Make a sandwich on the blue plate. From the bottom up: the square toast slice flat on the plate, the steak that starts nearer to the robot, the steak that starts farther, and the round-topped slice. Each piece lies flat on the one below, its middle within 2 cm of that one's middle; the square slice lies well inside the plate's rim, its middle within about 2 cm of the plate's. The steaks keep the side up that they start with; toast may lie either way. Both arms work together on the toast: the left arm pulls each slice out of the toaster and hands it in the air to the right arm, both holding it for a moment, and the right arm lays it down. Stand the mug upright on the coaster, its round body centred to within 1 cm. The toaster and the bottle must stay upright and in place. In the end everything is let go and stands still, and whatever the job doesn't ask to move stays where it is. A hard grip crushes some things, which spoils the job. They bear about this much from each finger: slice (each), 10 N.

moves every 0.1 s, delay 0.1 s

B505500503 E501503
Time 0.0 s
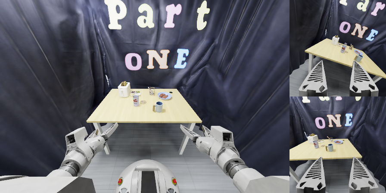C529 R569605338496536593600506502119e549565176 L444604339502536593595470510119e456565174 E500530

B510501504
B515501505
B519501506
B521502507
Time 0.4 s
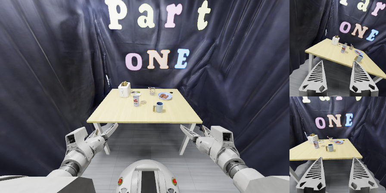C529 R568605340496536593600506502119e549565177 L443604340501535593595470510119e456565175 E500530

B522502507
B522502507
B522503507
B522503507
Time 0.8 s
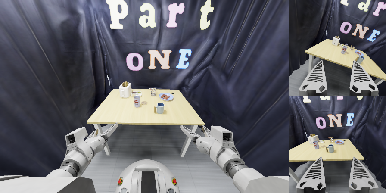C530 R573603336496536593600506501119e552564174 L448602338502535594595470509119e459563172 E500530

B522503507
B522503507
B522503507
B522503507
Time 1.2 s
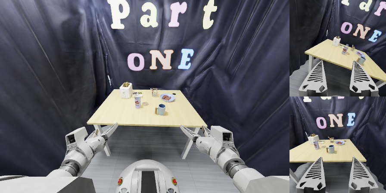C530 R571603338496536593600506501119e550563175 L446602339502535593595470509119e457563174 E500530

B522503507
B522503507
B521503507
B521503507
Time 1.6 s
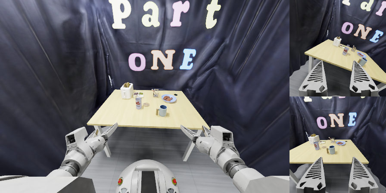C530 R569602337497536593600506501119e548562175 L444600339502535593595470509119e455562174 E500530

B521503507
B522503507
B522503507
B522503507
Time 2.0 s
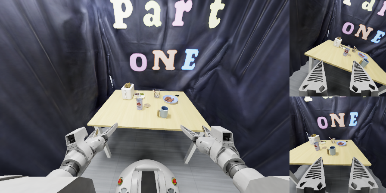C530 R570606339497536593600506501119e549566177 L445604340502535593595470509119e456566175 E500530

B522503507
B522503507
B522503507
B522503507
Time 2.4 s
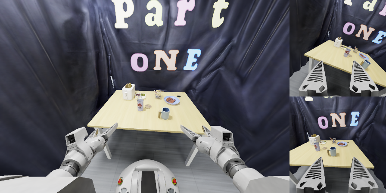C530 R569605338496536593600506502119e549565176 L444603339502535593595470510119e456564174 E500530

B522503507
B522503507
B522503507
B522503507
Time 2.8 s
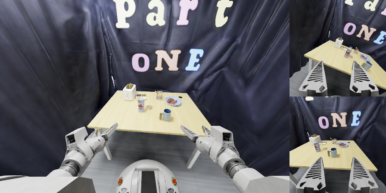C530 R572606335497536593600506501119e551566172 L447604336502535593595470509119e458566171 E500530

B522503508
B522503508
B522503507
B522503507
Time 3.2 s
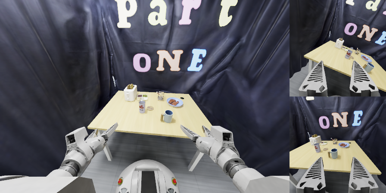C530 R568606339495536593600506503119e549567177 L443605339501535593595470510119e456566174 E500530

B522503507
B522503507
B522503507
B522503507
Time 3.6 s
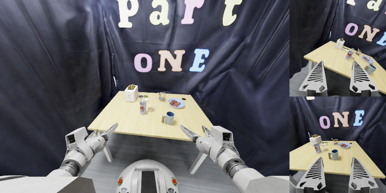C530 R569604341496536593600506502119e550564178 L444603341501535593595470510119e457564176 E500530

B522503507
B522503507
B522503507
B521503507
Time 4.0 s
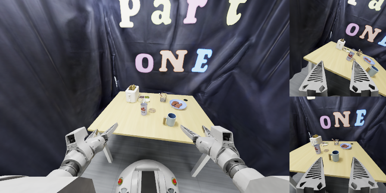C530 R569602340496536593600506502119e550562178 L444600341501535593595470510119e456562176 E500530

B521503507
B521502507
B522502507
B522502507
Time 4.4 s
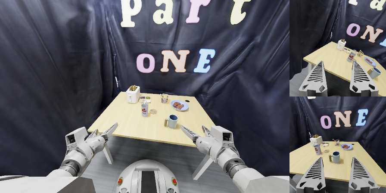C530 R569606338496536593600506502119e549566175 L444604338502535593595470510119e456566173 E500530

B522503507
B522503507
B522503507
B522503507
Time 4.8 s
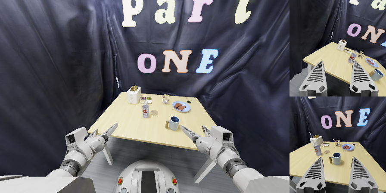C530 R567604337496536593600506502119e547564175 L442602338502535593595470509119e453564173 E500530

B522503507
B522503507
B522503507
B522503507
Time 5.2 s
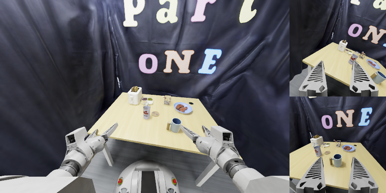C529 R570605341497536593600506501119e549565179 L445603342502535593595470509119e456565177 E500530

B522503507
B522503507
B522503508
B522502507
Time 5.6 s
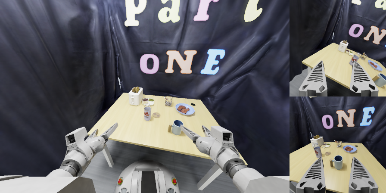C530 R569604339497536593600506500119e547565177 L444603341503535593595470508119e453564176 E500530

B522502507
B522502507
B522503507
B522503507
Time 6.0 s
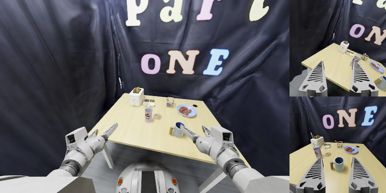C530 R569606336497536593600506501119e548566173 L444604338502535593595470509119e455566172 E500530

B522503507
B522503507
B522503507
B522503507
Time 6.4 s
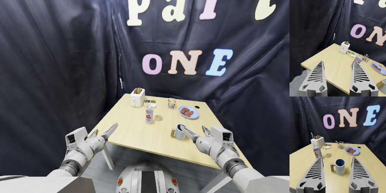C530 R570604341495536593600506503119e553564178 L445602340500535593595470511119e460564175 E500530

B522503507
B522503507
B522502507
B522502507
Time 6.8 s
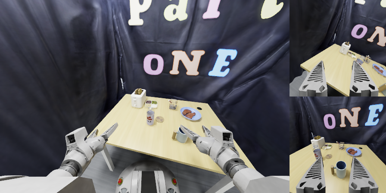C529 R569603341495536593600506503119e551563178 L444601341501535593595470510119e458563176 E500530

B522502507
B522503507
B522503508
B522503508
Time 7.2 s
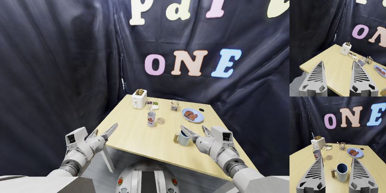C530 R568608341496536593600506502119e548568178 L443606341501535593595470510119e455568176 E500530

B522503507
B522502507
B522502507
B522502507
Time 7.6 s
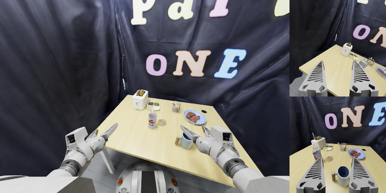C530 R569604343497536593600506501119e548564181 L444603345502535593595470509119e455564180 E500530

B522503507
B522503507
B523503507
B523503507
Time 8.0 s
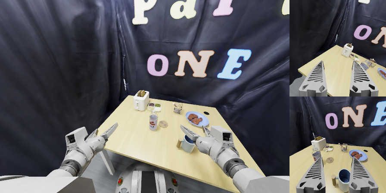C530 R571604339496536593600506502119e552564176 L446602339501535593595470510119e459564174 E500530

B523502507
B522502507
B522502507
B522503507
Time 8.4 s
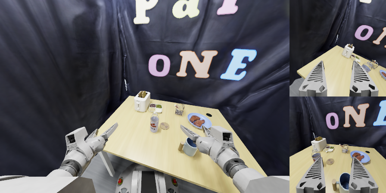C530 R569605339497536593600506501119e548565177 L444603341503535593595470509119e454565176 E500530

B522503507
B522503507
B522503507
B522502507
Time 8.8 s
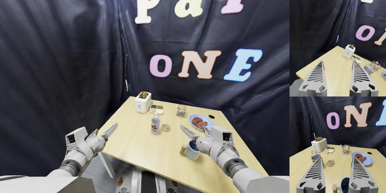C530 R569604340496536593600506502119e549564178 L444602341502535593595470509119e456564176 E500530

B517502505
B512502503
B508501502
hold
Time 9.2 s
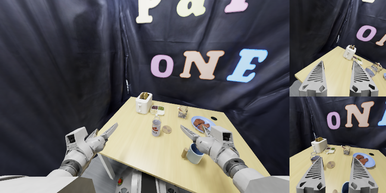C530 R565602337497536593600506501119e543562175 L440600339502535593595470509119e450562174 E500530

hold
hold
hold
hold
R511507507499503501460
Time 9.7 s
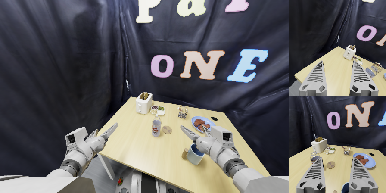C530 R565603337498537593600506500110e543566177 L440600339503535593595470509119e450562174 E500530

R522515514497506501460
R527517518497507502477
R527515519498507502500e505536528
R527516520498507502500e507535529
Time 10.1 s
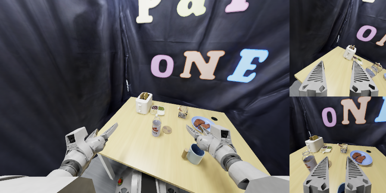C530 R576610343505541591599508490076e543576186 L440600339503535593595470509119e450562174 E500530

R525516520497506502500
R525515520497507502500
R526515520498507502500
R526515519498507502500e505524532
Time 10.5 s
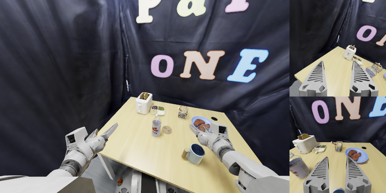C530 R586618350513546588598510481076e545588199 L440600339503535593595470509119e450562174 E500530

R526516519497507502500e506523534
R526516520497507502500
R525515520497508503500
R526516519497510503500
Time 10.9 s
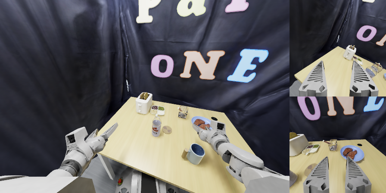C530 R597625357521551583595511469076e545596214 L440600339503535593595470509119e450562174 E500530

R526516520496511503500e496516546
R525515518496511503500e498513545
R523514519495512504500
R525516519494514504500
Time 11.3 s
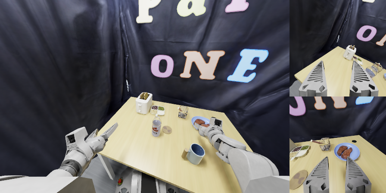C530 R606632363531557576589511455076e543600229 L440600339503535593595470509119e450562174 E500530

R516509516496510503500
R517508515496511503500
R523514514494514504500e494497553
R523514518493516505500e494493561
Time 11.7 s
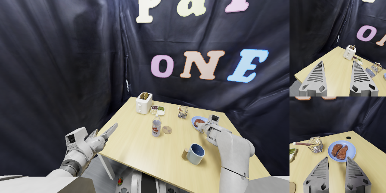C530 R616639368542566562577510437076e538600253 L440600339503535593595470509119e450562174 E500530

R521513519493516505500
R518512521494516505500
R519513520493516505500
R518511520495514504500
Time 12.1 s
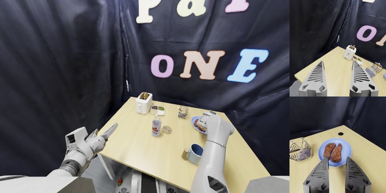C530 R624645373550574545562506422076e536595272 L440600339503535593595470509119e450562174 E500530

R514508519497510503500e504482540
R512508513497508502500
R509505509498506502500
R507504507
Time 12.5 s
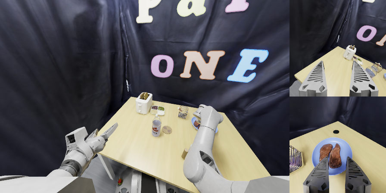C530 R629649379551578536552505415076e537589285 L440600339503535593595470509119e450562174 E500530

R508505504
R509506502
R508505502
R507504502
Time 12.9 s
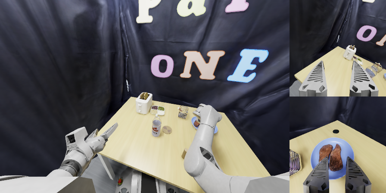C530 R631651380551578536552505415076e539588288 L440600339503535593595470509119e450562174 E500530

R506504502
R506503501
R505503501
R505503501
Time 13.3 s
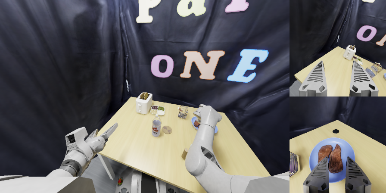C530 R632653381551578536552505415076e540588288 L440600339503535593595470509119e450562174 E500530

R504502500
R503500499
R503499499
R502500499
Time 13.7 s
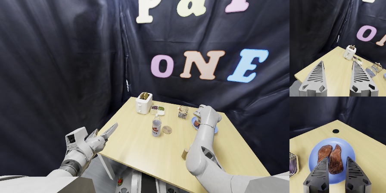C530 R633653381552578536552505414076e541588288 L440600339503535593595470509119e450562174 E500530

R502500499
R502500499
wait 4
R501505499499501500500
R501509499
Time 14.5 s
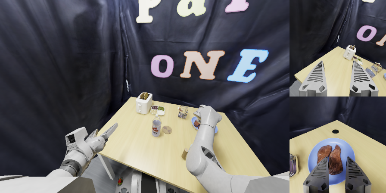C530 R633655381552578535551504414076e541588288 L440600339503535593595470509119e450562174 E500530

R500509500
R501508500
R500508499
R500507499
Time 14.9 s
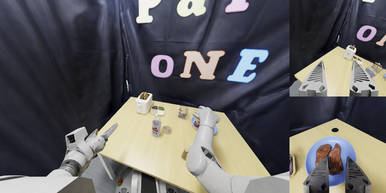C530 R633657381552578534550505414076e541589288 L440600339503535593595470509119e450562174 E500530

R500506500
R500505500
R500506499
R499507499
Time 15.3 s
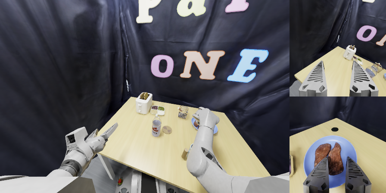C530 R634659382552578535550505414076e541589288 L440600339503535593595470509119e450562174 E500530

R499506498
R498505497
R499502498
R499502499
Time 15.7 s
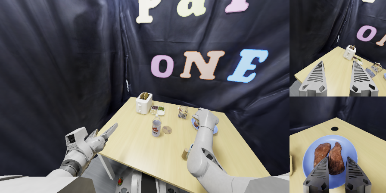C530 R634660381552578535550505414076e541589287 L440600339503535593595470509119e450562174 E500530

R499501499
hold
hold
hold
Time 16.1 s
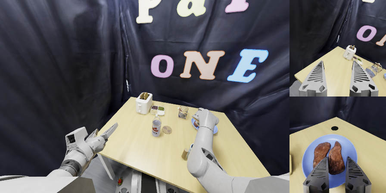C530 R633660381552578534550504414076e541589287 L440600339503535593595470509119e450562174 E500530

hold
R500500500500500499495
R500500500500500500495
R500500500500501500492
R500500500500501500492
R500500501501500500492
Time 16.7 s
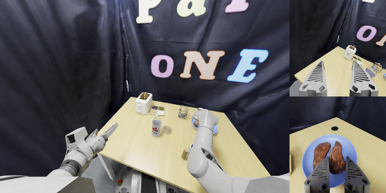C530 R633660381553578534550504414064e541589287 L440600339503535593595470509119e450562174 E500530

R500501500500500500492
R500501500500500500495
R500501500500500500495
R500498500500500500506
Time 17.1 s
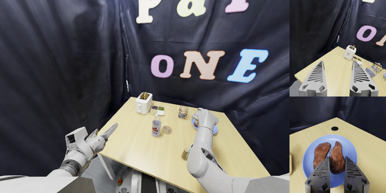C530 R634660381553578534550504414063e541589287 L440600339503535593595470509119e450562174 E500530

R500496500
R500486500
R500477500
R499473501
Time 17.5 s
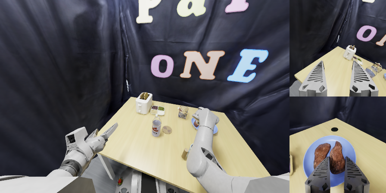C530 R634654380553578534550503414063e541588288 L440600339503535593595470509119e450562174 E500530

R498473502
R497483503
R497493504
R498499502
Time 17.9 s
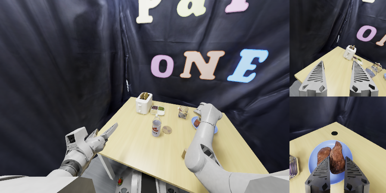C530 R634649381553578534550503414063e540587290 L440600339503535593595470509119e450562174 E500530

R498500502
R498500502
R498500502
hold
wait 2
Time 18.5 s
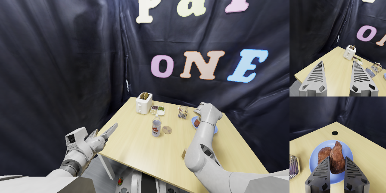C530 R633649381553578534550504414063e541589288 L440600339503535593595470509119e450562174 E500530

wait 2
R502499486500493500500
R504499471500485501500
R507501470499488500500
R509502468498488499500
R506501466499485500500
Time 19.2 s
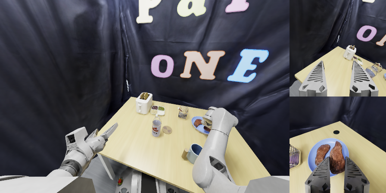C530 R632648372541578546567508426063e551596275 L440600339503535593595470509119e450562174 E500530

R514502464498489497500
R514502461498487497500e556515439
R511503459498484498500
R516503465497489497500
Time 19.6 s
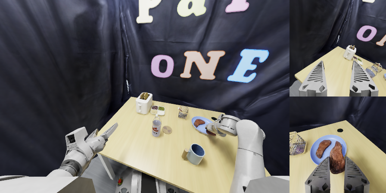C530 R635647360534578553579507439063e568601257 L440600339503535593595470509119e450562174 E500530

R509504468498488499500
R506503466499484500500e555482430
R508504470498488498500e549480438
R510505467498488498500
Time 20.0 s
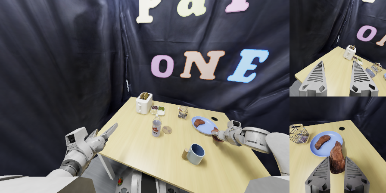C530 R637648348522578558589508456063e587596232 L440600339503535593595470509119e450562174 E500530

R507505465499484500500
R509506468498488498500
R506512470497490498500e525464456
R506513473499489499500e521464460
